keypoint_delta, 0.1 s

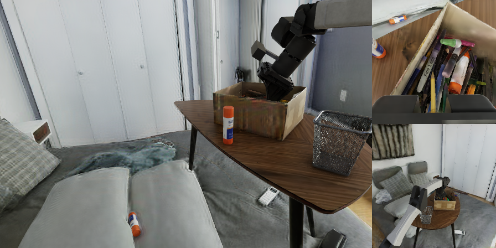R 244 226 654, -50 83 24, 22 -15 96, 5. Camera 304, -2 39 92, 100 6 0

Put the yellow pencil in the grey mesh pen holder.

R498491500500498510498499500
